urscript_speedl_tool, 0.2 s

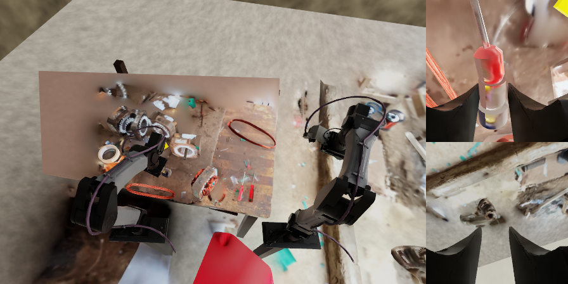R 502 759 428, 11 97 22, 41 -25 88, 35. L -231 920 434, -20 93 31, 43 -20 88, 34. Camera 982, 1 85 53, 100 -1 0

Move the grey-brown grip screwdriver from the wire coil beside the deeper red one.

speedl(in_tool([0.000, 0.000, 0.000, 0.00, 0.00, 0.00]), a=5) # right
rq_move(156) # right
speedl(in_tool([0.002, 0.004, -0.001, 0.02, -0.01, 0.01]), a=5) # left
rq_move(255) # left
